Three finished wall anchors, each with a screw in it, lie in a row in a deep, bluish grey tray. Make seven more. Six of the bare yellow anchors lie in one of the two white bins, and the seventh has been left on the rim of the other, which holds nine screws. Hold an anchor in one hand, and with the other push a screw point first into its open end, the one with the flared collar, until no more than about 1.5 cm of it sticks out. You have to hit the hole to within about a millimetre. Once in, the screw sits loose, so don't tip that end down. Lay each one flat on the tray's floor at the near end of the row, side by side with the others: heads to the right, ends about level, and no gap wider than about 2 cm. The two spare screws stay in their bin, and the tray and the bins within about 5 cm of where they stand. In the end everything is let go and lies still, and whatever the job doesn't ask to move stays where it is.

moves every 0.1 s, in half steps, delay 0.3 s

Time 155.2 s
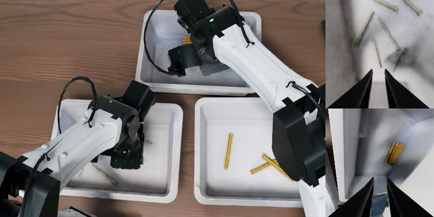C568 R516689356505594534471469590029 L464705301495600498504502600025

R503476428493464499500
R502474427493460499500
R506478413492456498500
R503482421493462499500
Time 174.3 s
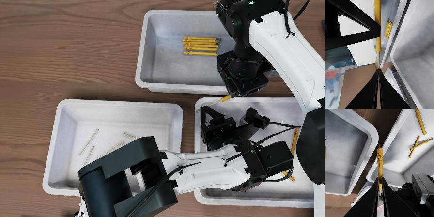C568 R523683330488598485545492411007 L509682324467529590509596472003

R485500490498508501500
R493500495498506501500
R493500495
R493500495 L500498500503500501533
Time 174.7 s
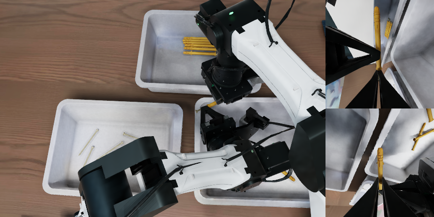C568 R517683327488598485544492411007 L509682323467529590508596472003

R493500495 L500498500503500501533
R493500495 L500500500500500500520
hold
R504500503
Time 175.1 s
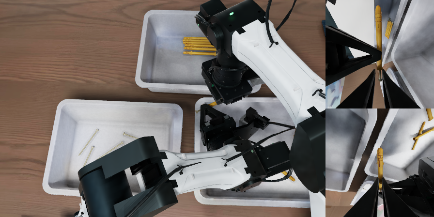C568 R517683327487598485544492410007 L509681324466528590507596473034

R504500503
R504500503
R504500503
R517498507
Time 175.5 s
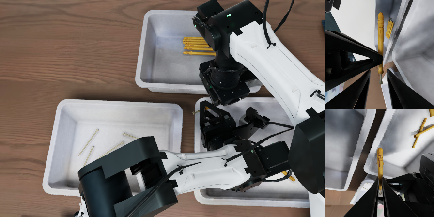C568 R516683326487598484543491410007 L509681324466527590507596474034

R527496508
R530496509
R525496509
R523496508
R522498507
R523498506
R525496505
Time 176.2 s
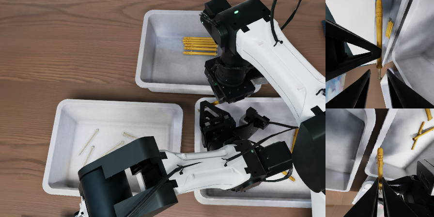C568 R519683328486598485542492410007 L509681324466528590508596473034

R525496505
R522496504
R516498501
R512498498
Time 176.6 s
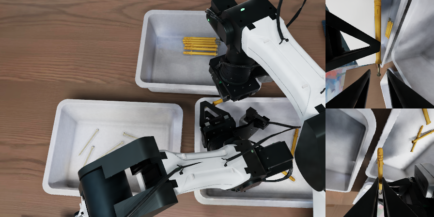C568 R521682329486598485542493410007 L509681324466528590508596473034

R510498497
R508498498
R508498498
R508498498
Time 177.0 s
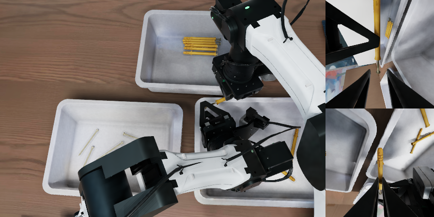C568 R522682329485598485542493410007 L509681324466528590508596473034

R506498499
R504498500
hold
hold
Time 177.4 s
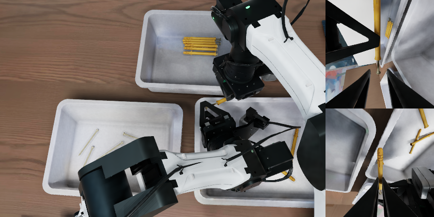C568 R523682329486598485543492410007 L509681324466528590508596473034

hold
R506500503
R510500506
R508500507
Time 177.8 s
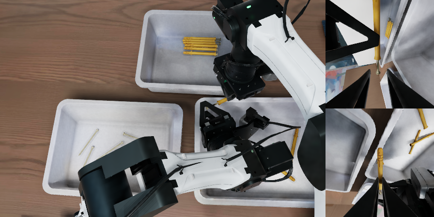C568 R523682329486598484544492410007 L509681324466528590508596473034

R505500504
R500500504 L500500500500500500466
L500500500500500500466
R500500504 L500500500500500500489
R500500504 L500500500500500500495
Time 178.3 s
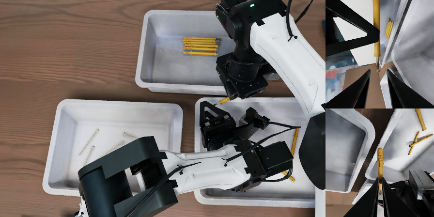C568 R525682329486598484544492410007 L509681324466528590508596473012

R500500504 L500498500500500500495
R500500504 L500498500500500500495
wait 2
R485500497
R472502490
R457500482
R447500476
R446500474
